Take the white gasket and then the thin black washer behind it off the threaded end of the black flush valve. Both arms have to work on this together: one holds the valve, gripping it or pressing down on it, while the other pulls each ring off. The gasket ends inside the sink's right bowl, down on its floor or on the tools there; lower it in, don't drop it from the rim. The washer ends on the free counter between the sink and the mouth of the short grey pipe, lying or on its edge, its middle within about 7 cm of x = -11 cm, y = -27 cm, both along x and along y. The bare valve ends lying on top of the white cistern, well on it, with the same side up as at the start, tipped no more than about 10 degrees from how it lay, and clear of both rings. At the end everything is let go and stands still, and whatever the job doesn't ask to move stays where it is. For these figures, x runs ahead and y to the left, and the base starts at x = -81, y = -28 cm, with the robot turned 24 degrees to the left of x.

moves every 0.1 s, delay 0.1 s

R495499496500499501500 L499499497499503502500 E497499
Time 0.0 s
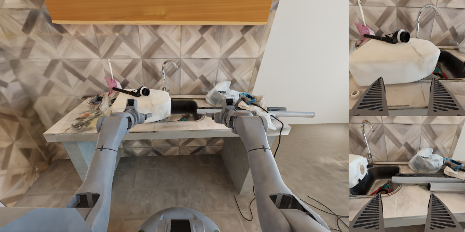C531 R564610442501542591600501498119e550593283 L445611441506542590600501493119e434593284 E500530

R490498492499497501500 L498497494499506504500
R482498486498495502500 L495494489498510508495
R477497483498494503500 L494494485496513511495
R474496479498493504500 L491493484496514512494
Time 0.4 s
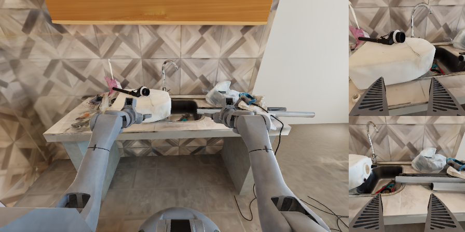C531 R560608439497543590600503502119e551594282 L445609438512545588598508482115e427591284 E500530

R472496477498492504500 L490491484496514513500
R471496476497492504494 L490490484496514513494
R471497476497492504494 L489489485496515513500
R470495476498492504495 L488489485497515513494
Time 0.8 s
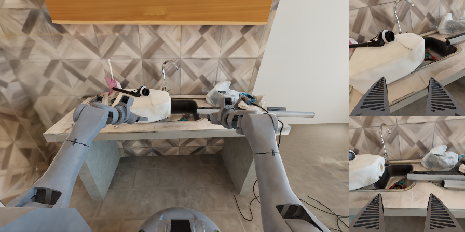C531 R549606430485545588599509513114e551596278 L443607432522553582589522461107e411583284 E500530

R471496476498492504500 L488488485497514513500
R470496476497492504500 L491487485497515512494
R471496476497492503500 L490486486497515512500
R470495476498492503495 L489487486497515513493
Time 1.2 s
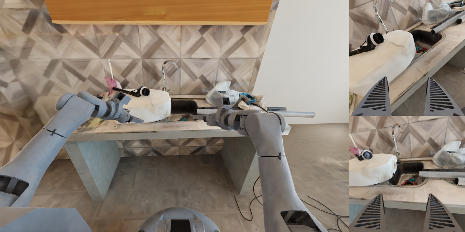C531 R537603421473546585596514523112e552597276 L441604426529562573574533442099e397569284 E500530

R471495476498492504495 L489488486497514513495
R471495476497492504500 L489487486497514512494
R472495476497492504500 L489487486497515512500
R471494476498492504500 L488487487497515513494
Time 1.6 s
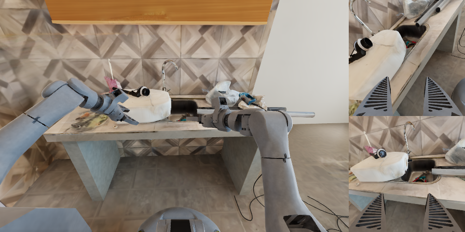C531 R525600412461546580592520533107e553597275 L439601419533571562553540425090e388555284 E500530

R475496477497493503500 L488486488498514513500
R479497478497494502494e531501503 L488484488498514512494
R480495479498493502494 L489486487497515512500
R478493480498493502495 L489486487497515513494
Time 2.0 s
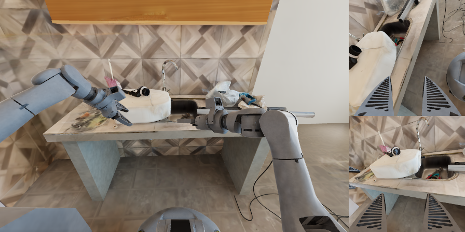C531 R513598403450546573587527542102e561598275 L437598412533580551529543414082e384543285 E500530

R474492479498493503500 L490484488498515512500e495466503
R475494479498493503500 L491484488498515512493e496466503
R474494478498492503500 L488479489499514512500
R473493478499492503495 L490481489498514512494
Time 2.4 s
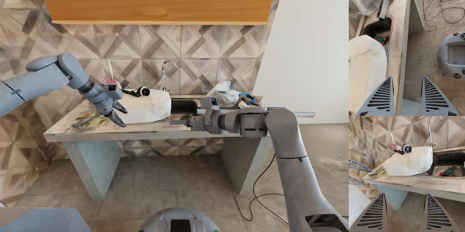C531 R502595394441546566580533549099e565598275 L435595405528588539502541409073e383532286 E500530

R474493478499493503495 L491486487497515512500
R472493476498492504500 L492484488498515512494
R472495477498492503500e507499502 L490475491499515511500
R473495478498493503500e508498503 L490471492500515511494
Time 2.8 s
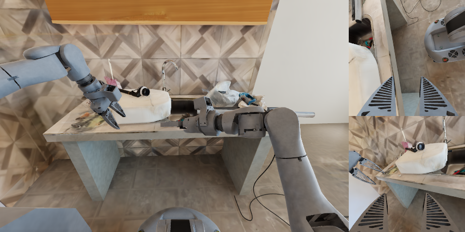C531 R490592384431544558573538557094e566598275 L433596397520594527475531408065e384521289 E500530

R476492480498493504500 L490466496501515511500
R486495489499496502500 L495471502502509506500
R486496490499496502494 L498471504503508505500
R482495486499495502494e516497503 L498487494500509507500
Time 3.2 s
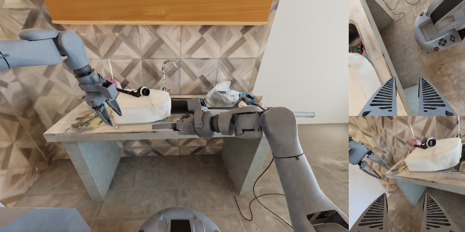C531 R483590378426542552567542561093e568597276 L429591393512597522457525413060e386506290 E500530

R481495485499495502500e521496504 L498483495500510507500
R496498497 L501484500501506504500
R495498497499498501500 L501485501501505503492
R492496494499497502500e516495504 L499493496499506504492
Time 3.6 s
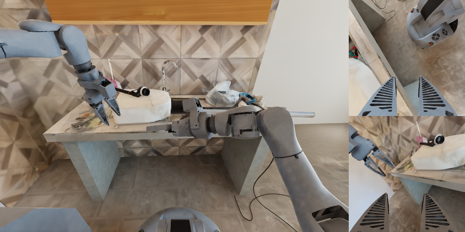C531 R477589373422541547563544564088e573597276 L429588390506598520446520418057e388499290 E500530

R491496493499497502500e521494503 L499491497499506504500
R496498498 L500490498500505503500
R496498498 L500491498500504503500
R496498497e517494503 L501495499500503502500
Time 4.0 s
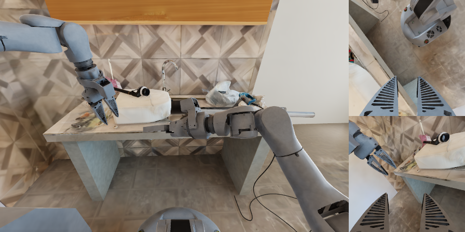C531 R474589371420541545560546565088e578595277 L428587388502598517440515422051e390494291 E500530

R495496496500498501500e522492504 L501494500501503501500
R499497500 L500497498500503502500e506486500
R496497498500499501500 L499498497499503502500e508483500
R496498498 L502488504501503501500
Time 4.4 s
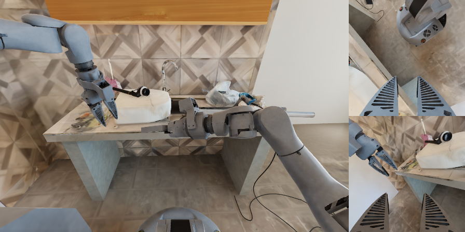C531 R472588369419540543559546566088e582594278 L427588386500599516437512424051e391491291 E500530

R497498499e509496502 L501492503
R498498499e509496502
R501497501
R499497500
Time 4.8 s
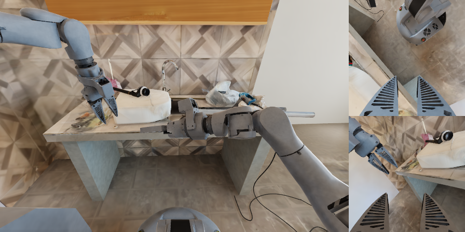C531 R472588369419540543558547566088e584593278 L427585387499599517435512425051e392488291 E500530

R499498500
hold
hold
B505501500
B510501500
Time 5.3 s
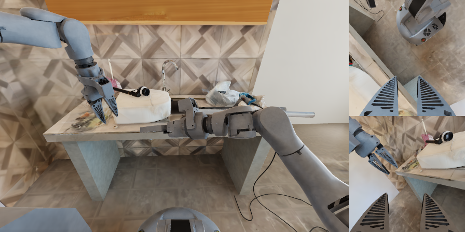C531 R471587369419540543558547566088e584593278 L428585387499599517435512425051e392488291 E500530

B515502500
B519502500
B521503500
B522503500
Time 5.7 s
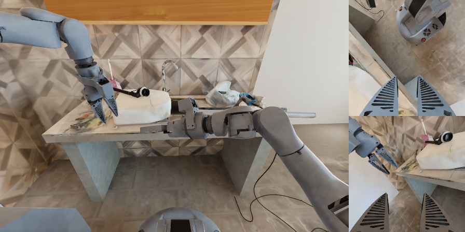C530 R474584369419540543558547566088e586589278 L430581387500599517435512425051e394485292 E500530

B522504500
B522504500
B522504500
B521504500
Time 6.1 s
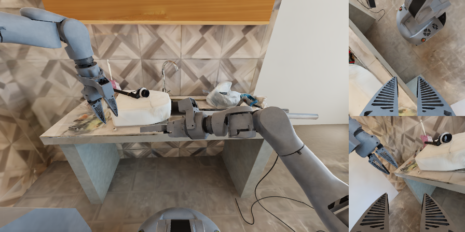C530 R471586373419540543558547566088e583591281 L427584391500599517435512425051e391487295 E500530

B521504500
B521504500
B522504500
B522504500
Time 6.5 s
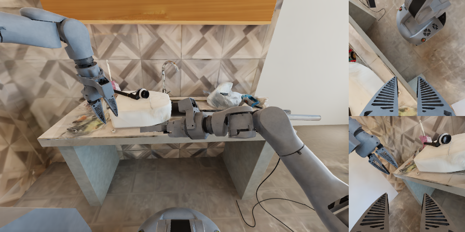C530 R473586371418540542558547567088e587591281 L429583389499599517435512425051e395487293 E500530

B522504500
B522504500
B522504500
B522505500
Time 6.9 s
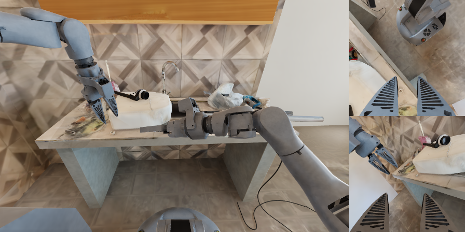C530 R475586372419540543558547567088e588592281 L431584389499599517435512425051e396487293 E500530

B522505500
B522505500
B522504500
B521504500
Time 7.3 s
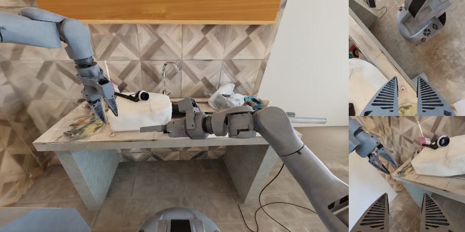C530 R473585372419540543558547567088e586590282 L429582390499599517435512425051e394486294 E500530

B521504500
B521504500
B521504500
B522504500
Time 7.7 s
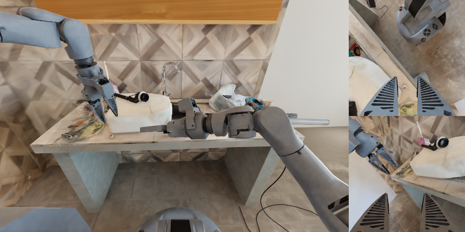C530 R472586372418540542557547567088e586591282 L428583389499599517436512424051e394487293 E500530

B522504500
B522504500
B522504500
B522504500
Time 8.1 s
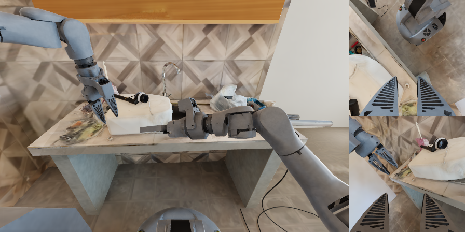C530 R472585371419540542558547567088e585590281 L428583389499599517435512425051e393486293 E500530

B522504500
B522504500
B522504500
B521505500
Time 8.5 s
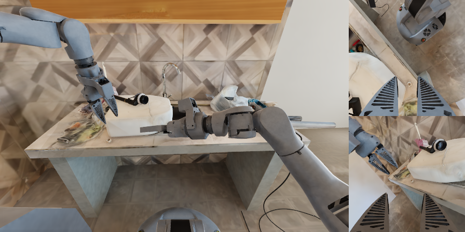C530 R472584370419540543558547567088e585589280 L429582388499599517435512425051e394485292 E500530

B521505500
B521505500
B522504500
B522504500
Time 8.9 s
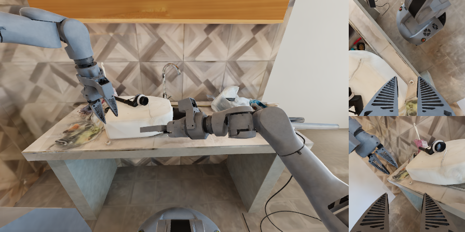C530 R474585370419539543558547567088e587591280 L430583388500599517435512425051e395486293 E500530

B522504500
B522504500
B522504500
B522504500
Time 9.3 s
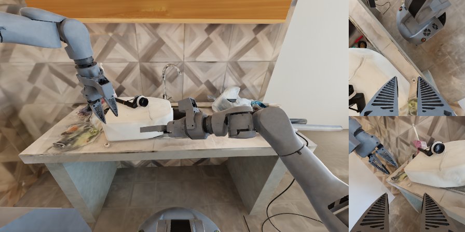C530 R471585371419539542558547567088e584590280 L427583388499599517435512425051e392486292 E500530

B522504500
B521504500
B521504500
B521504500
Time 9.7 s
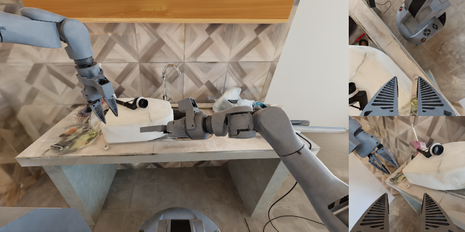C530 R472583370419539543558547566088e585589279 L429581388500599517435512425051e393484292 E500530

B522504500
B522504500
B522504500
B522504500
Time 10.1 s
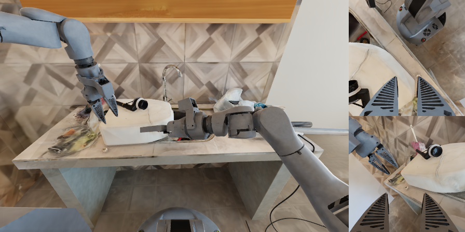C530 R473583372419539543558547566088e586588281 L430580390500599517435512425051e394484294 E500530

B522505500
B522505500
B522505500
B522504500
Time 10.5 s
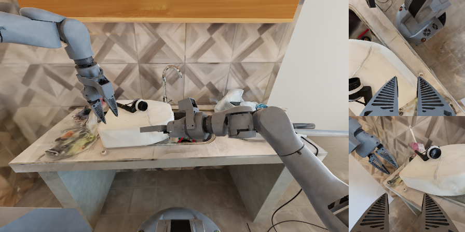C531 R476586371419539543558547566088e588592280 L432584389500599517434512425051e396487294 E500530

B521504500
B521504500
B521504500
B522504500
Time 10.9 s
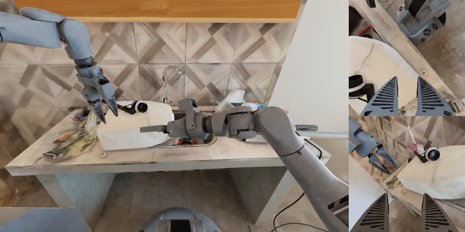C530 R474581368419539543558547567088e587586278 L430578386499599517435512425051e395481290 E500530

B522504500
B522504500
B522504500
B522504500
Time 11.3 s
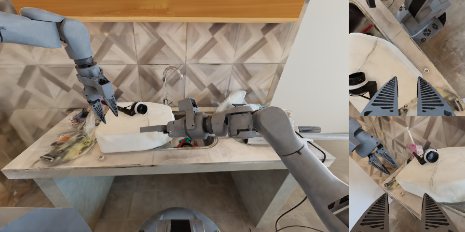C530 R473586371418539542557547567088e586591281 L429584388499599517436512425051e394487292 E500530

B522504500
B522504500
B521504500
B521504500
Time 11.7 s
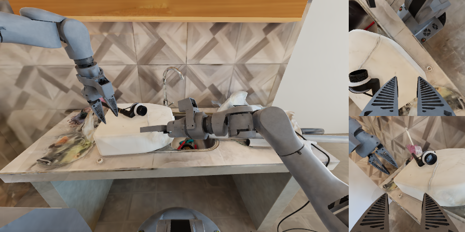C530 R473586371418539542557547567088e587591281 L429584388499599517436512424051e395487292 E500530

B521505500
B522505500
B522505500
B522504500
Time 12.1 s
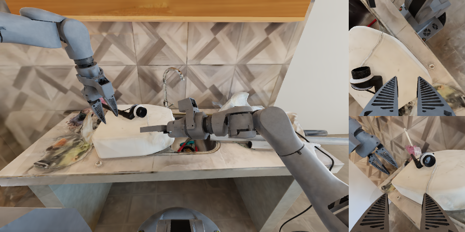C530 R474584370419539543558547567088e587590280 L430582388499599517435512425051e395485292 E500530

B522504500
B522504500
B522504500
B522504500
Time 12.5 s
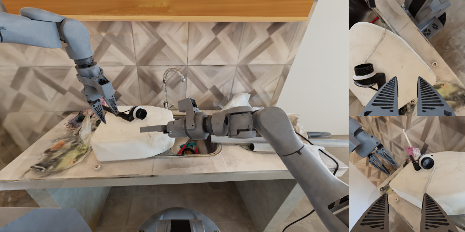C531 R472587370418539542557547567088e586593280 L428585387499599517436512424051e394488291 E500530

B522504500
B521504500
B521504500
B521504500
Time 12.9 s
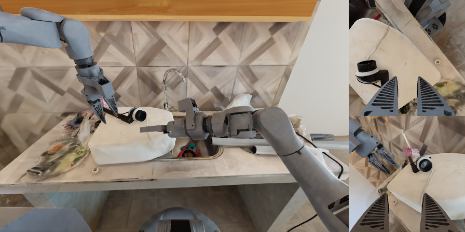C530 R473584371418539542558547567088e586589280 L429582388499599517435512425051e395485292 E500530

B521504500
B522504500
B522504500
B522504500
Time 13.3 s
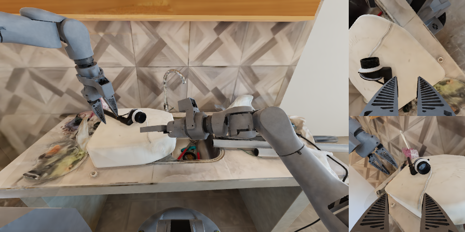C529 R473585371419539542558547567088e587590281 L430582389499599517435512425051e395486293 E500530

B522505500
B522505500
B522505500
B522504500
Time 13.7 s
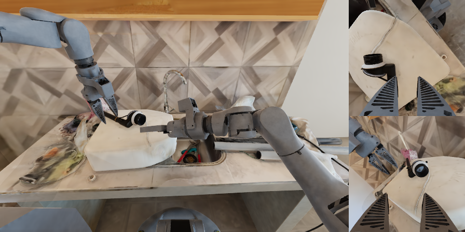C530 R476584372418539542557547567088e589589283 L432581390499599517436512424051e398485294 E500530

B522504500
B522504500
B521504500
B521504500
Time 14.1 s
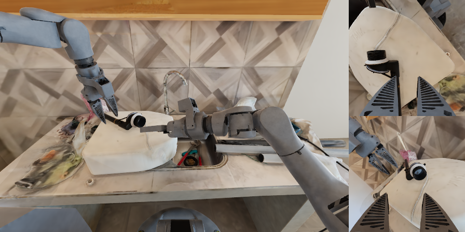C529 R471586370419539543558547567088e583592280 L427584388499599517435512425051e392487292 E500530

B521504500
B521504500
B522504500
B522504500
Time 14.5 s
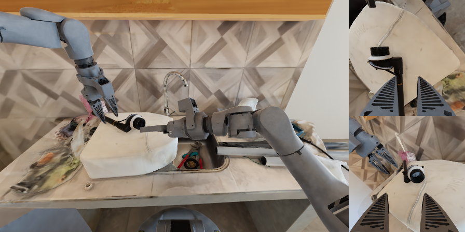C530 R478584370418539542557547567088e591590280 L434582388499599517435512425051e399485292 E500530

B522504500
B522504500
B522504500
B522504500
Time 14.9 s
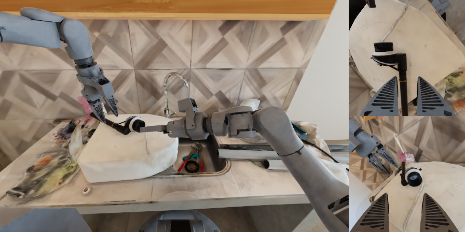C531 R473585370419539543558547566088e586590279 L429583388500599517435512425051e394486292 E500530

B517504500
B512504500
B507503500
hold
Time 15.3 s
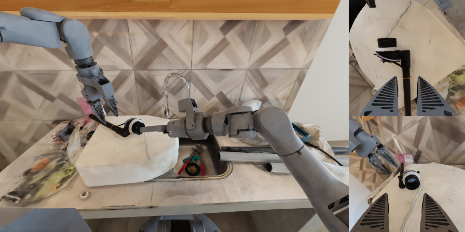C529 R474583369419539543558547566088e587589278 L430581387500599517435512425051e395484291 E500530

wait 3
L500503501
L500505502500499500500
L499507503
L498508503e507490503
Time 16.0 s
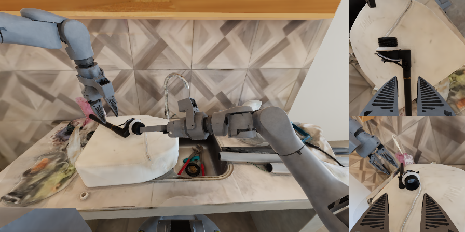C529 R474583369419539543558547566088e587589278 L431581387500599517435513425051e395484291 E500530

L498509503500498501500e509487503
L501498508
L501501506
L500506503
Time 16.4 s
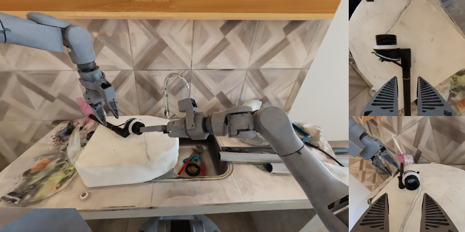C529 R474583369419539543558547566088e587589278 L430584388499599517436512424051e398481293 E500530

L499505502e507491502
L498506502e509489502
L501499506502500500500
L502502505
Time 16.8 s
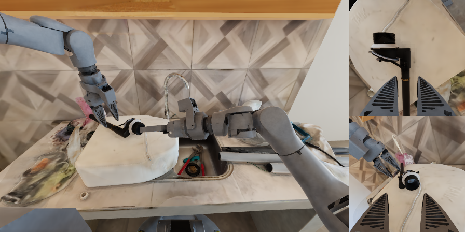C529 R474583369419539543558547566088e587589278 L429587388499599516437512424051e400479294 E500530

L500506503
L499508503500499500500e508494504
L498509503e509492505
L501501506
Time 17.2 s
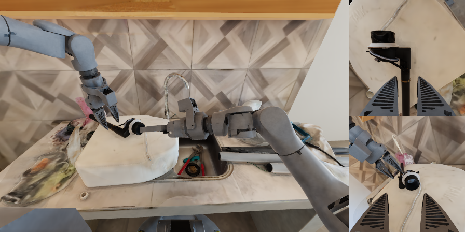C529 R474583369419539543558547566088e587589278 L429590389499599516437512423051e401479295 E500530

L501503504
L500506502500499500500
L499508501
L499509502e506497504
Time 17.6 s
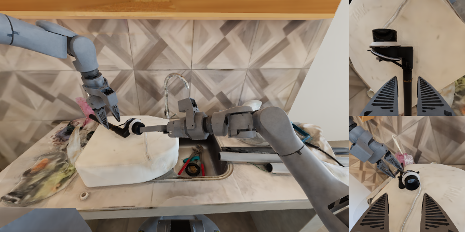C529 R474583369419539543558547566088e587589278 L430591390499599517437512423051e403478296 E500530

L499509503e507496505
L501502504
L501503503
L500506502
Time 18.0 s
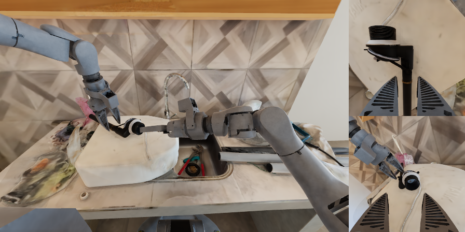C529 R474583369419539543558547566088e587589278 L429594391498599517438512423051e405477298 E500530

L500508501
L500509501
L499509502
L498509502
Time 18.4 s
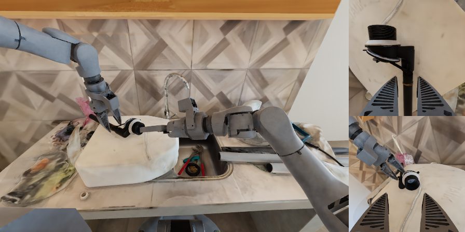C529 R474583369419539543558547566088e587589278 L430596391499599517438513423051e405478298 E500530

L498508502e505499503
L499506501e505497502
hold
L501499502
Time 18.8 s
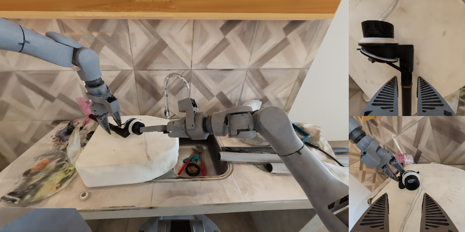C529 R474583369419539543558547566088e587589278 L429599392498599517438512423051e406478300 E500530

hold
hold
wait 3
L500500500500499500460
L500500500500499500460
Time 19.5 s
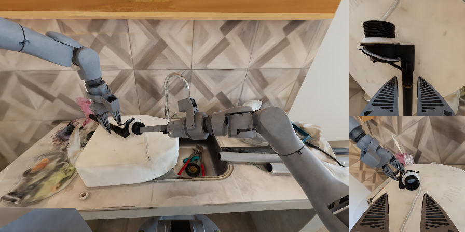C529 R474583369419539543558547566088e587589278 L430599392498599517438512423042e406478300 E500530

L499500500501500500468
L500500500501500500476
L500500500500500500476
L499500500500500500476
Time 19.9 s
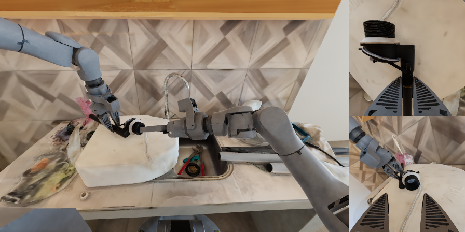C529 R474583369419539543558547566088e586588278 L430598392499598517438513423026e406478299 E500530

R494505508500498500500
R487510516
R485511523500498500500
R483509523500498501500
